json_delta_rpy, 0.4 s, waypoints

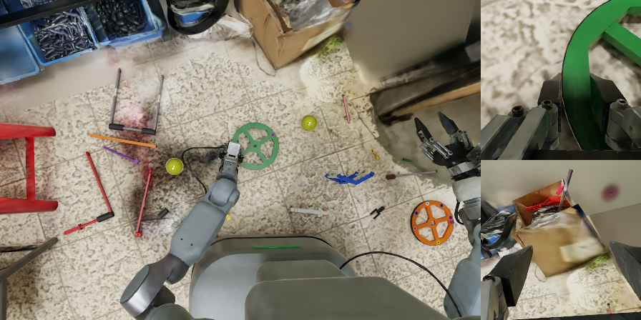R 422 -314 505, 91 27 -32, 24 -96 -14, 71. L 419 127 19, 67 -17 -73, -21 -98 3, 23. Camera 293 200 1105, 5 -9 -100, -1 -100 9

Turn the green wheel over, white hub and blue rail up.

{"right": {"position": {"x": 0.5, "y": 80.0, "z": -70.0}, "rotation": {"roll": 22.4, "pitch": 13.8, "yaw": 4.7}, "grip": 0.58}, "left": {"position": {"x": 0.0, "y": -5.0, "z": 35.0}, "rotation": {"roll": -6.2, "pitch": 1.2, "yaw": 2.1}, "grip": 0.00}}
